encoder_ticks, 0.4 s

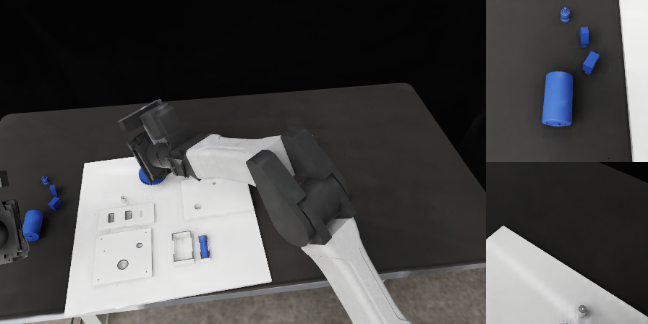R joints 37 136 104 -1 -1 -1, 499 127 51, 65 51 -56, 62 -79 0, 30. L joints 25 77 42 -13 14 15, 305 361 79, 69 6 -72, 9 -100 0, 24. Camera -117 0 707, 68 -9 -73, -14 -99 -1
2467,3598,3227,2031,2039,2037,30,2331,2921,2522,1897,2205,2218,24

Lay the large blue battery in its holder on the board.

2482,3617,3265,2056,2044,2051,0,2372,2942,2556,1887,2250,2265,24
